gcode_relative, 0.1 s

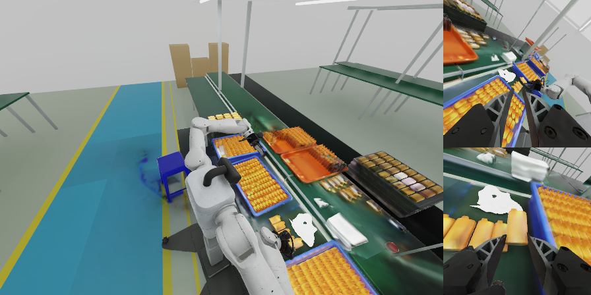R 334 -294 67, 73 -26 -64, -13 -96 25, 40. L 441 160 332, 13 -91 -40, -72 -36 60, 21. Camera -131 -337 1024, 34 67 -67, 89 -45 0

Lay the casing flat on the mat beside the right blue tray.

T1 G91 G1 X0.3 Y-1.5 Z-1.9 A-0.2 B1.7 C0.0 S0.0
T2 G91 G1 X0.0 Y0.0 Z0.0 A0.0 B0.0 C0.0 S22.4
